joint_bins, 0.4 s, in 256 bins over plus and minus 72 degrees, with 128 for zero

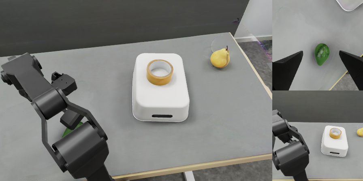R joints 12 97 78 -71 17 79, 308 13 117, 5 -29 -95, -92 -38 6, 83. Camera -116 0 709, 53 -29 -79, -49 -87 -1

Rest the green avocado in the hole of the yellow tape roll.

138 125 119 132 132 143 255
